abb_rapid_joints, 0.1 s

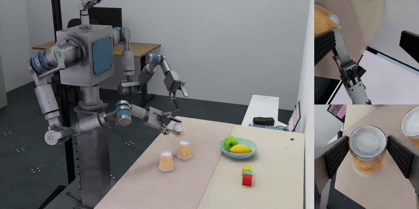R joints 115 -78 -104 -92 52 63 25, 530 -53 139, 55 67 -50, 9 -64 -76, 55. L joints -97 -99 127 -124 -12 73 -95, 529 10 250, 55 -71 -43, 49 -15 86, 87. Camera 1023 -1745 906, -32 88 -34, 94 34 0
T_ROB_R: MoveAbsJ [115.2,-78.2,-104.3,-91.5,52.3,62.5,24.9], vmax, fine, tool0;
T_ROB_R: g_MoveTo 54.8;
T_ROB_L: MoveAbsJ [-97.3,-99.5,127.4,-124.4,-11.6,73.3,-95.3], vmax, fine, tool0;
T_ROB_L: g_MoveTo 86.9;

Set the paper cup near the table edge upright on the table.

T_ROB_R: MoveAbsJ [109.8,-79.0,-96.9,-92.1,55.2,60.6,34.2], vmax, fine, tool0;
T_ROB_R: g_MoveTo 52.6;
T_ROB_L: MoveAbsJ [-95.3,-99.2,130.2,-122.7,-8.7,67.8,-98.5], vmax, fine, tool0;
T_ROB_L: g_MoveTo 85.9;
